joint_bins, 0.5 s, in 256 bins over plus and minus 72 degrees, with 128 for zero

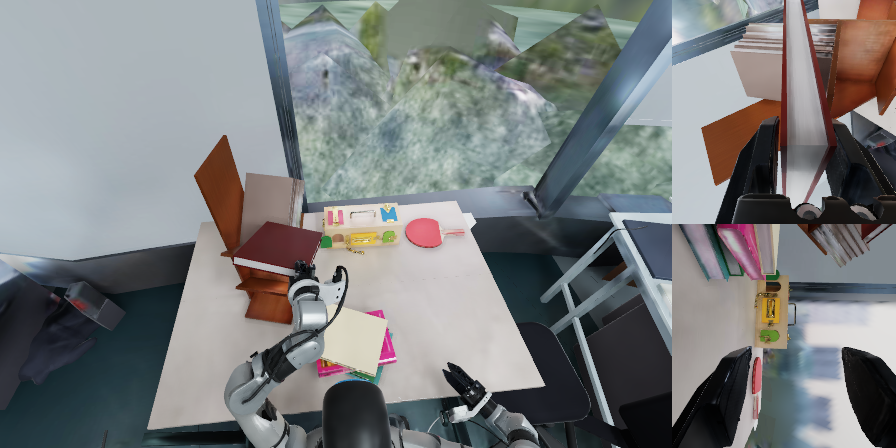R joints 53 -86 -11 8 -45 -40 -72, 186 -270 137, 80 60 -1, 1 1 100, 58. L joints -157 52 -96 7 2 50 -82, 334 105 449, 88 21 -43, -47 22 -86, 24. Camera -43 20 1044, 65 0 -76, -4 -100 -3

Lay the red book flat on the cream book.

128 128 128 128 128 128 128 178 125 128 124 128 123 128 132 0
